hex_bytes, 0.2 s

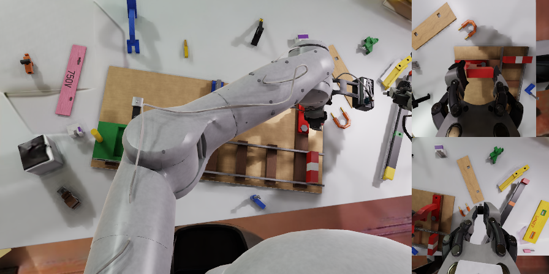R 581 727 313, -7 80 60, 100 2 9, 13. L 384 754 248, 50 87 -4, -9 0 -100, 57. Camera 868, 13 96 24, 99 -14 0

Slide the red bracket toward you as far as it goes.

800800800800800800FFF7FB8007FE8057F9802DEB
